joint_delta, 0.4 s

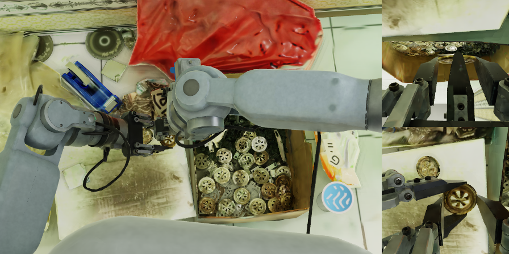R joints 4 73 -79 93 147 -14 54, 325 82 162, -4 22 -98, 17 -96 -22, 38. L joints 74 -71 -28 -99 -154 -7 -74, 324 86 159, 12 -69 -71, 99 17 0, 38. Camera 98 13 1178, 24 2 -97, 10 -100 0

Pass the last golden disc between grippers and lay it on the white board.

R500499499504496504498511 L500500500500500500500493
